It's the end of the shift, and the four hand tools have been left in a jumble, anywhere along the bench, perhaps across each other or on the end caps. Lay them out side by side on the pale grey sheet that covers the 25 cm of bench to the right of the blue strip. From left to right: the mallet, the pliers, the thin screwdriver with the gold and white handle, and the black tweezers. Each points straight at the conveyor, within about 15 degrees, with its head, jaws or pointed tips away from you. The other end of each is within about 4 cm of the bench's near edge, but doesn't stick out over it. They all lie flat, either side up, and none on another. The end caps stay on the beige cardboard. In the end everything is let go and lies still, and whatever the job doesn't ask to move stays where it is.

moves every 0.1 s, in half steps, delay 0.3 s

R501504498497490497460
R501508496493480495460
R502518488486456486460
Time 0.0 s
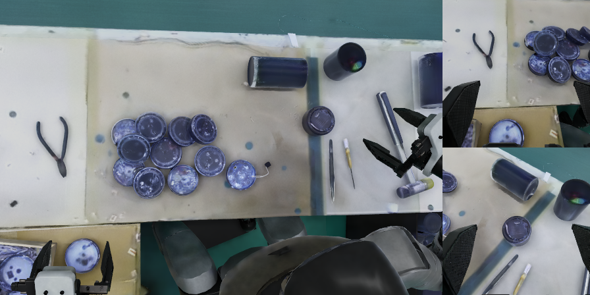C579 R600669282444557560576505565083e623661219 L473671234507559581600493496082e495666174

R504524484482438480476
R508534479480418469489
R509540476479406464500e527418559
R512542474484400458500e518420565
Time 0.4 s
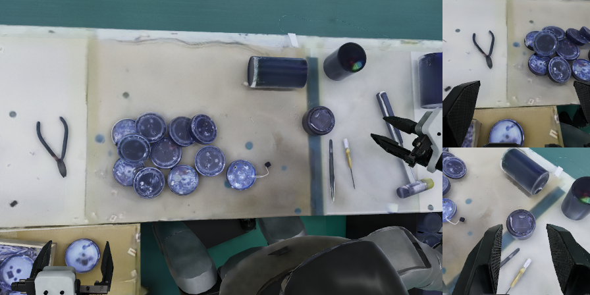C579 R600671280437565542559506580028e626655222 L473671234507559581600493496082e495666174

R512542473488398459500
R509540476498398461500
R514542475503396458500
R513544477511396466500
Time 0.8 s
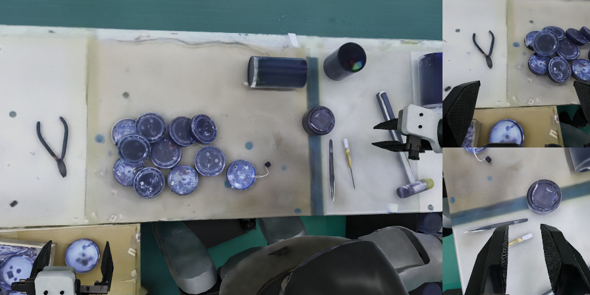C579 R602679275445584496505508600026e630642231 L473671234507559581600493496082e495666174

R512546479518394470500e489462536
R514550480523392479500e488464526
R510550478525388486500
R504550482528388493500
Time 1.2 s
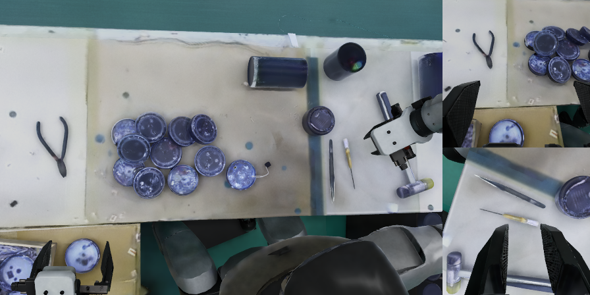C579 R604687271478594476447509584026e629636240 L473671234507559581600493496082e495666174

R506550483527388495500
R506546483527396497500
R508542484523406500500
R506530489517432500500
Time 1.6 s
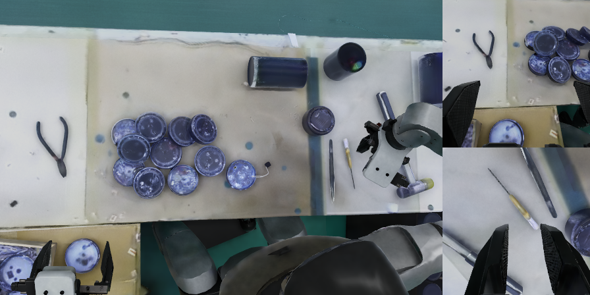C579 R606696268499599485406504534026e629634242 L473671234507559581600493496082e495666174

R505516498513452500500
R504506501506474500500
R501500503504488501500
R499498504
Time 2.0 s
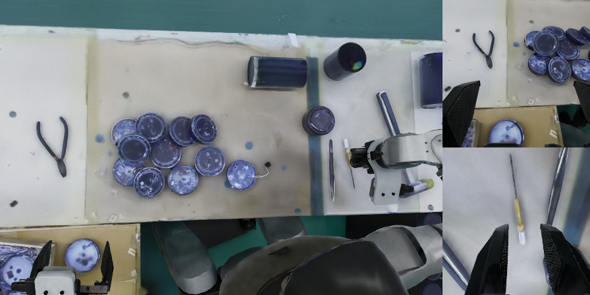C579 R607702265502600496401502490026e630640239 L473671234507559581600493496082e495666174

R496498505
R497498503
R497498503
hold
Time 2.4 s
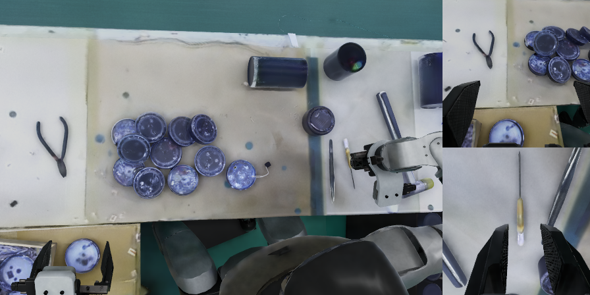C579 R608703265503600497401502485026e630642238 L473671234507559581600493496082e495666174

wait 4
R499508502
R500520504498498499500
R507542505
R513558505494496498500
R515558501493496497500
R517552496493496495500
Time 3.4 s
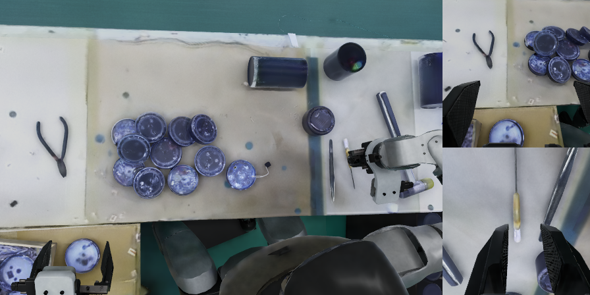C579 R606705267500600499401500484026e629644239 L473671234507559581600493496082e495666174

R514536490494498493500
R511522493
R507510498
R503506497
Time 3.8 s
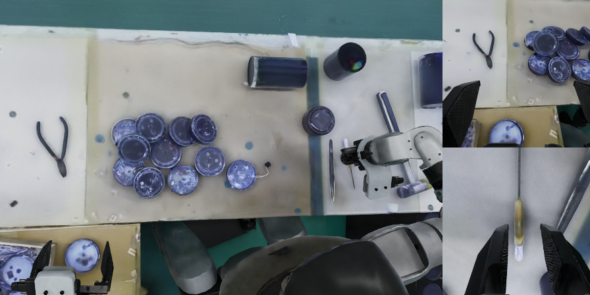C579 R607714268500600496402499482026e627650241 L473671234507559581600493496082e495666174

R504506495
R503506497
R503506497
R504506495
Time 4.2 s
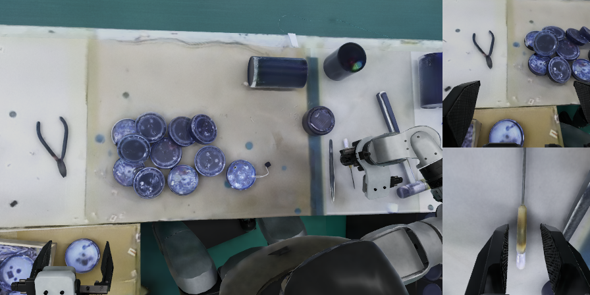C579 R608714268501600495402500481026e627651241 L473671234507559581600493496082e495666174

R504506495
R504506495
R504506495
R503506497
R504506495
R504506495
R504506495
R504506495501502498474
R504506495501502498474
R500500500500500500487
R500500500500500500493
R499500497498500499493
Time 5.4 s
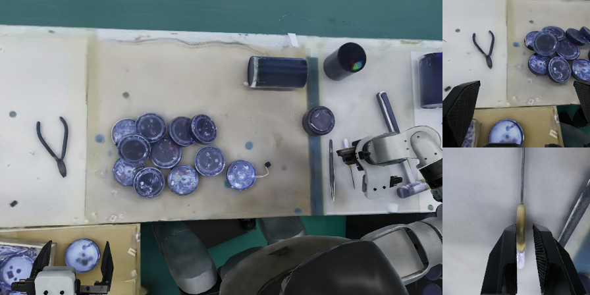C579 R608714268501600496402500482007e627651241 L473671234507559581600493496082e495666174

R501500498500500500493
hold
hold
hold
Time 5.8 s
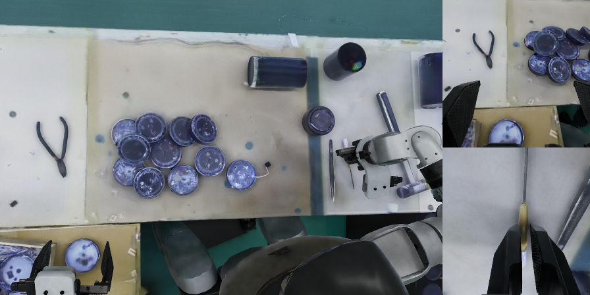C579 R608714268501600496402500482007e627651241 L473671234507559581600493496082e495666174

hold
R503492499498500499493
R503482497496500499493
R502462494490500498493
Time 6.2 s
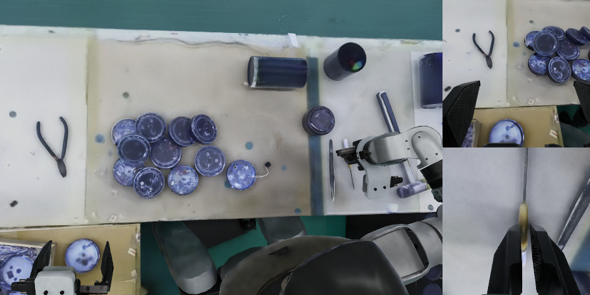C579 R608714268501600496402500482007e627650241 L473671234507559581600493496082e495666174

R500448494487500500493
R496454492489502502493
R495466492490502503493
R495482496495502502493
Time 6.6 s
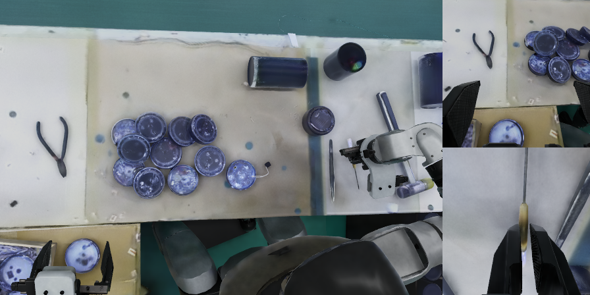C579 R609708268503600492402502481007e628646243 L473671234507559581600493496082e495666174

R497490501
hold
hold
hold
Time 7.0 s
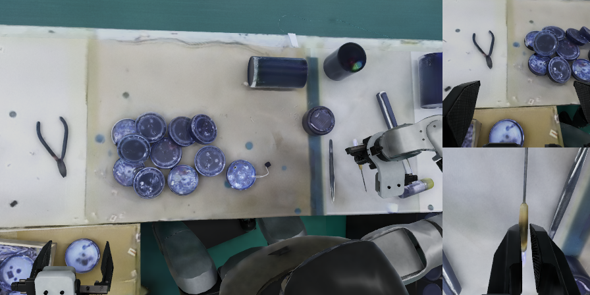C579 R608704267502599488402500481007e628641244 L473671234507559581600493496082e495666174

hold
hold
hold
hold
R503500499498512499493
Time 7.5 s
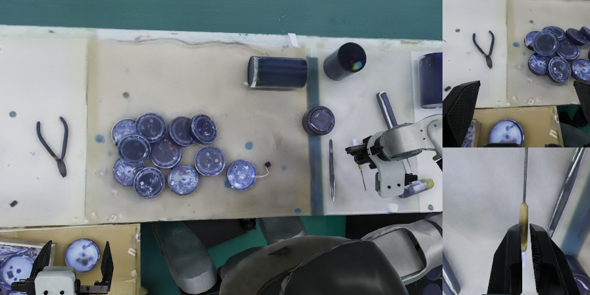C579 R608704267502599488402499482007e628641244 L473671234507559581600493496082e495666174

R505498498498522499493
R511496493494550498493
R515494495493570497493
R518490496489596496493
R520490499488610498493
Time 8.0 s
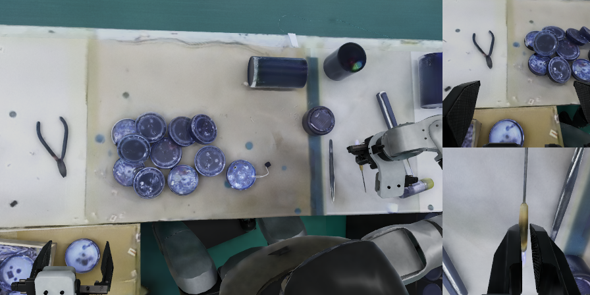C579 R610704265502599485400501494007e628639243 L473671234507559581600493496082e495666174

R520488499489618502493
R518486503490618505493
R520486503491620507493
R521486506493620508493
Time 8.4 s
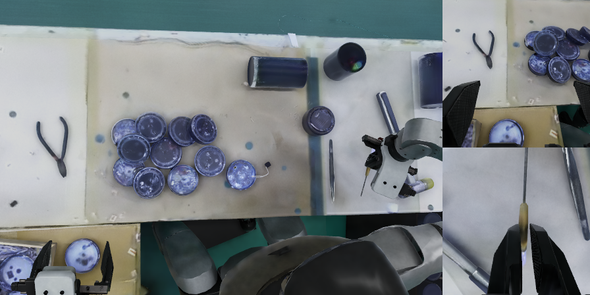C579 R614702263494597476415507553007e629635239 L473671234507559581600493496082e495666174

R523488502495618507493
R525490501499618504493
R524494498501618496493
R524498498502618490493
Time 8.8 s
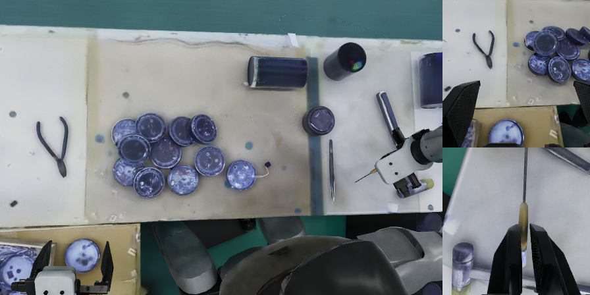C579 R618701262474595482472510595007e631635231 L473671234507559581600493496082e495666174

R525500496499618487493
R528502493495618485493
R531502486490618486493
R531504480488618487493
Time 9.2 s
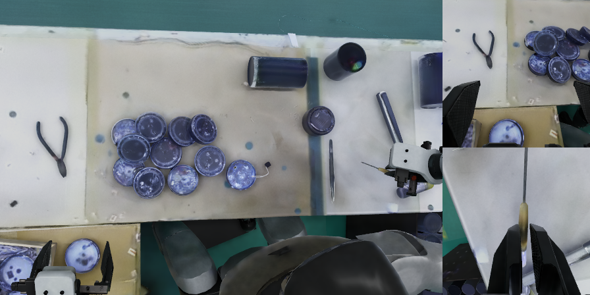C579 R622701261471596503542510590007e631635221 L473671234507559581600493496082e495666174

R530508477485610488493
R527514474483602489493
R524528471479576488493
R520540469476556489493
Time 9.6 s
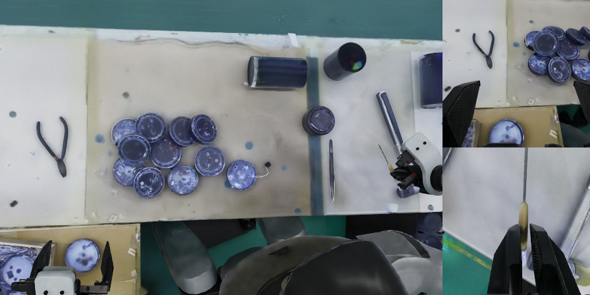C579 R627702261484597515591509540007e629641216 L473671234507559581600493496082e495666174

R519546471478530485493
R514548473480514486493
R512536479485504488493
R510526485490502492493
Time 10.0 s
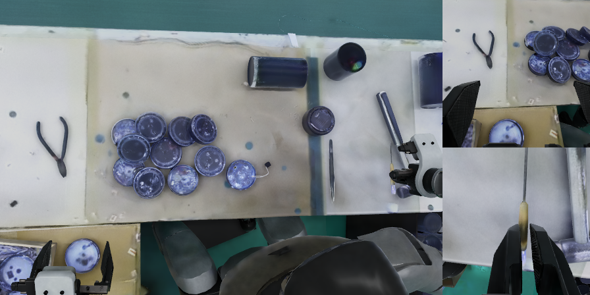C579 R628708259493599511600507504007e628652218 L473671234507559581600493496082e495666174

R511514489494502493493e504488500
R509510493496502494493e507482498
R502504494
R502504494
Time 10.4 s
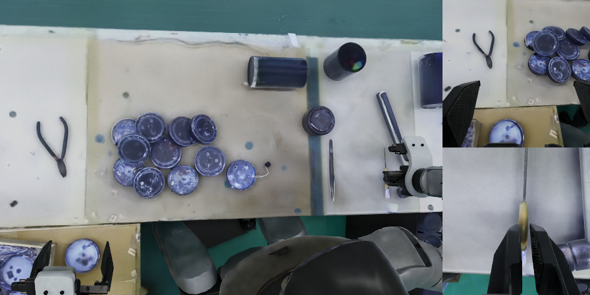C579 R630713257498600504600502502007e627655220 L473671234507559581600493496082e495666174

R505500493
R505500493
R504500495
hold
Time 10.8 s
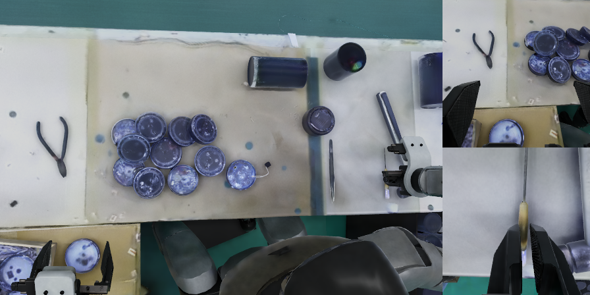C579 R629713257498600504600502501007e628654220 L473671234507559581600493496082e495666174

hold
hold
hold
R502500501500500500514
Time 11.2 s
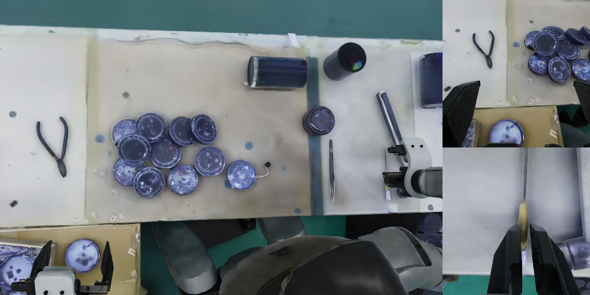C579 R630713257499600503600501501007e628653220 L473671234507559581600493496082e495666174

R500500500500500500514
R500500500500500500511
hold
hold
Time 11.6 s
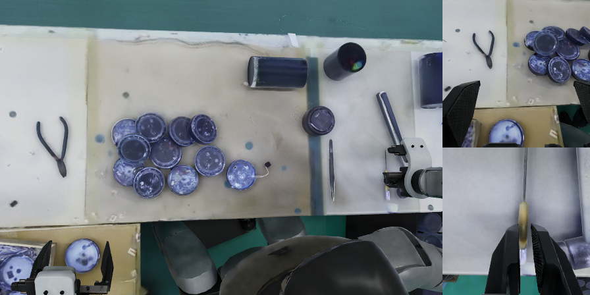C579 R630713257499600503600501501019e628653220 L473671234507559581600493496082e495666174

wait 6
R500494500501500503500
R500486500503500503500
R502468505507498505500
R500454511510496508500e512446492
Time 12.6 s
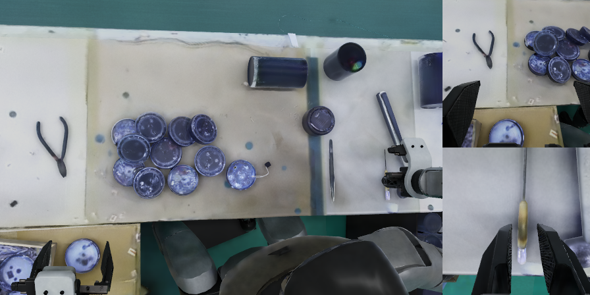C579 R630713256499600503600501501020e628652220 L473671234507559581600493496082e495666174

R508446529502484505500e519424522
R512446547497474503500
R522462560489468496500
R533480555481466489500
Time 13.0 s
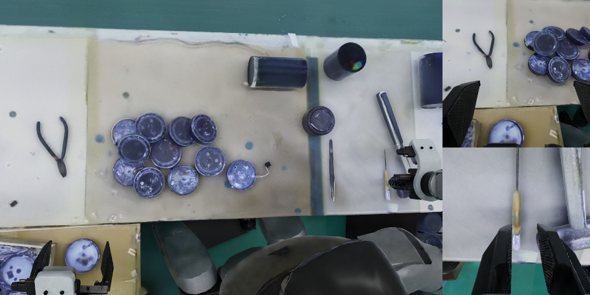C579 R632706257497600504600503506020e629645222 L473671234507559581600493496082e495666174

R531496542483474487500
R530506522485482488500
R518508504491494495500
R513504500
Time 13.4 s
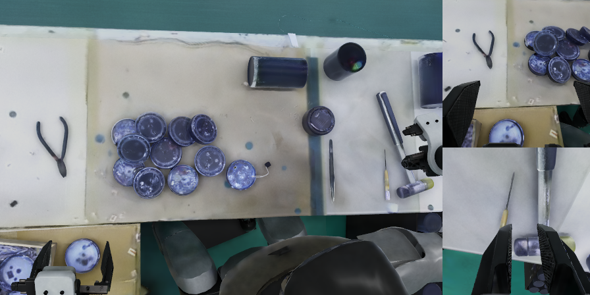C579 R635700269502600497596499528020e630634234 L473671234507559581600493496082e495666174

R508502496
R506500500
R506500502
R506500502
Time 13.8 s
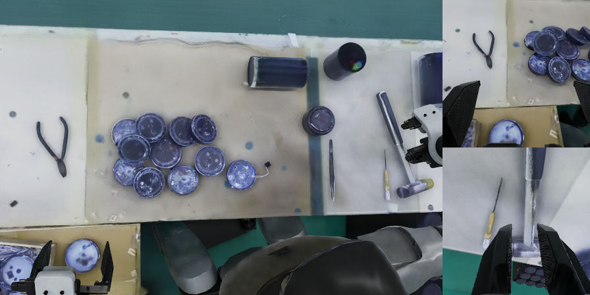C579 R637701269504600492595499531020e629632239 L473671234507559581600493496082e495666174

R504500501
hold
hold
hold
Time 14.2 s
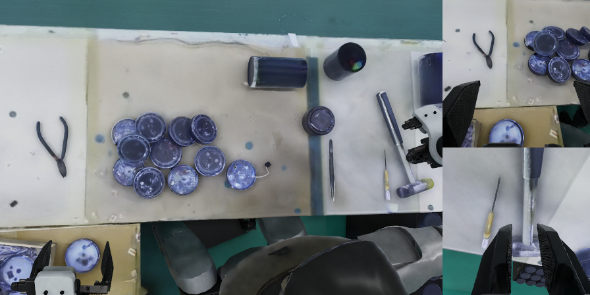C579 R637701269505600492595498531020e629632239 L473671234507559581600493496082e495666174

R503508499501500498513
R506518496501500498513
R512538492500500500507
R515552489
R516552487
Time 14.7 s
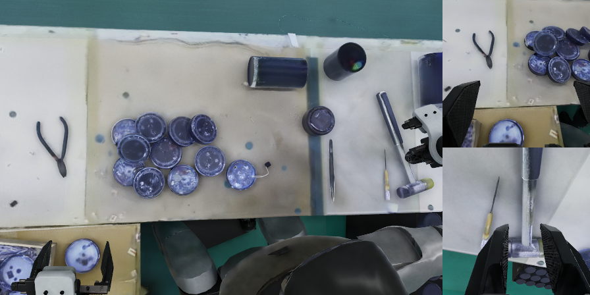C579 R638702269505600493595497531032e629633239 L473671234507559581600493496082e495666174

R515548484
R510532485
R508520490
R505508493
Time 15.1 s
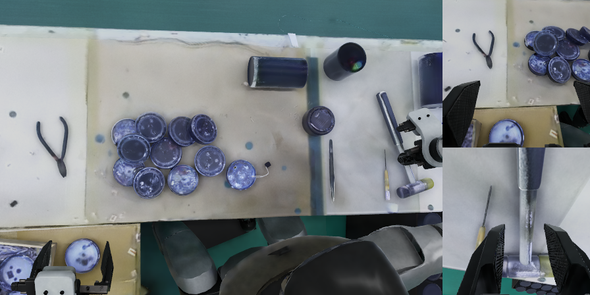C579 R639711268503600494595499531033e629637240 L473671234507559581600493496082e495666174

R503504497
hold
hold
hold
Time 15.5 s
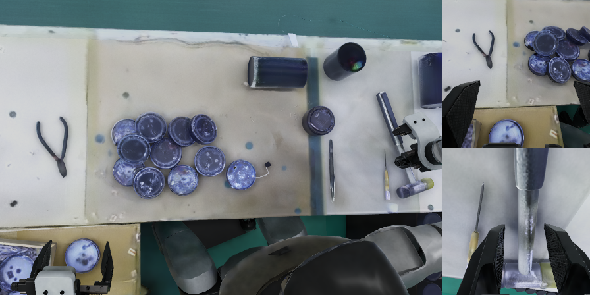C579 R640713267504600493595498531033e629640240 L473671234507559581600493496082e495666174

R501500498498498499467
R501500498498498499467
R500500500500500500481
R498500499500500500486
R498500499500500500486
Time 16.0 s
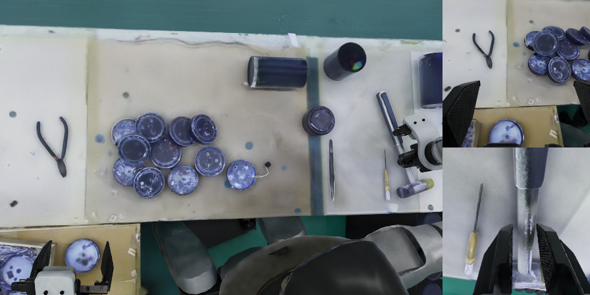C579 R640713267505600492595497531014e629640240 L473671234507559581600493496082e495666174

R497500501500500500486
R497492501
R499486502
R499466502501500503490
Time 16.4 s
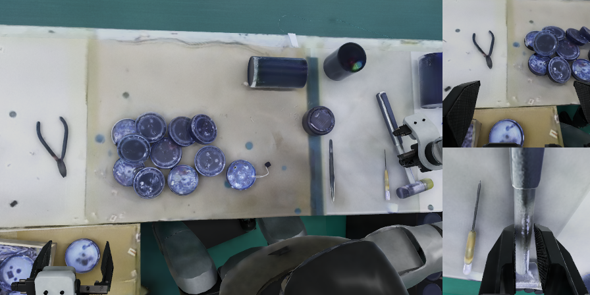C579 R640713267505600493595497531014e629639240 L473671234507559581600493496082e495666174

R499450508
R494442515505498504490
R488440521507498505490
R490452522509498505490
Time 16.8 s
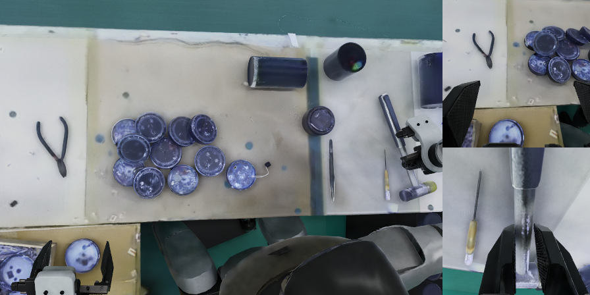C579 R642709265506599490595497531014e629636239 L473671234507559581600493496082e495666174

R492464521507498503490
R497480518506498500490
R498490510
R500496504
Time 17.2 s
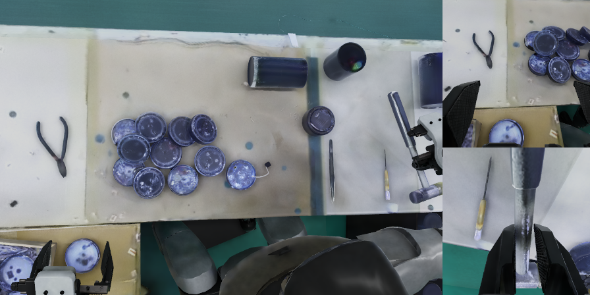C579 R640701266503600492595500531014e629631238 L473671234507559581600493496082e495666174

R502498505
R502498505
R503498503
hold
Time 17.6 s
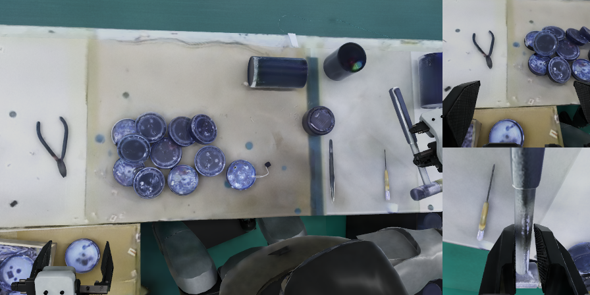C579 R640700267503600492595499531014e629630237 L473671234507559581600493496082e495666174

hold
hold
hold
R497500503502492501490
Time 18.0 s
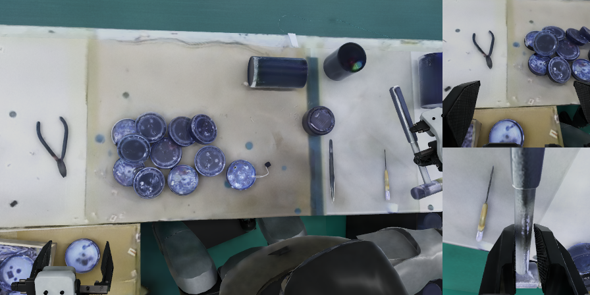C579 R640699267504600493595499532014e629630237 L473671234507559581600493496082e495666174

R492498504500482500490
R481496510499458502490
R473494515501438503490
R464492523503418503490
R457490529503406503490
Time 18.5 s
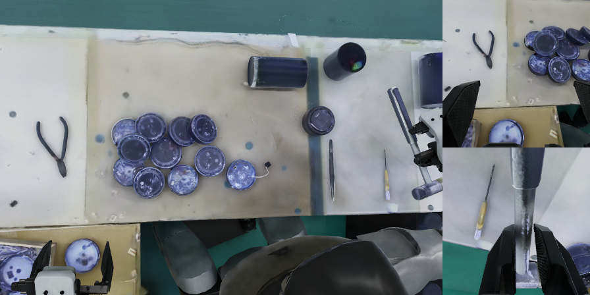C579 R639699267504600492592499540014e629629237 L473671234507559581600493496082e495666174

R455490530503398503490
R453490529503396503490
R453490529503396503490
R453490527501398503490
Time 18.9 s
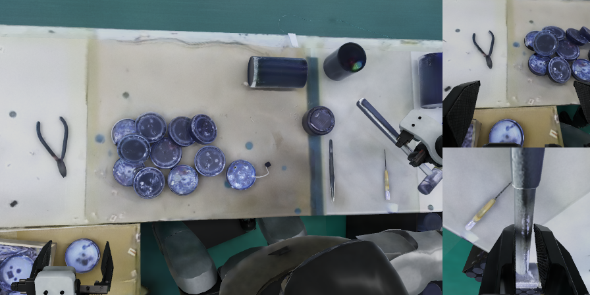C579 R633698270506600495559500581014e629627237 L473671234507559581600493496082e495666174

R454494525501398503490
R453496523501398503490
R454502521500398500490
R456506520500398500490
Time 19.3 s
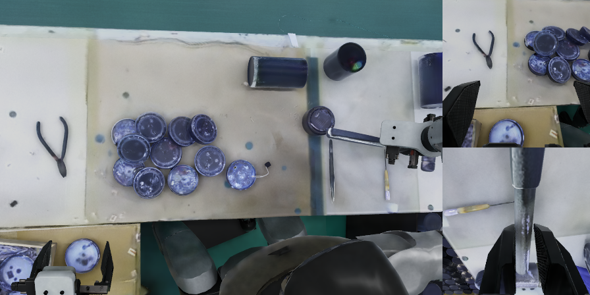C579 R626697275507600499501500600014e628625238 L473671234507559581600493496082e495666174

R458510521502400501490
R461512518501402503490
R461514518501402503490
R459514517499402502490
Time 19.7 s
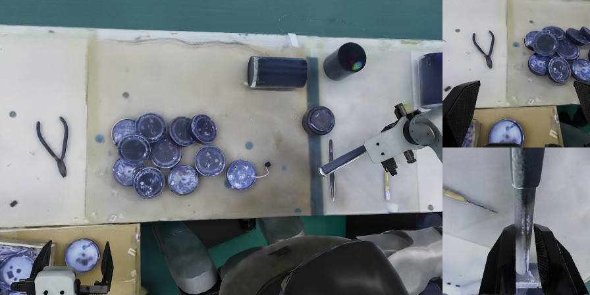C579 R618697279506600504442500581014e626624243 L473671234507559581600493496082e495666174

R463518514499410502490
R470522512499420502490
R479534509501440503490
R487546506501458503490
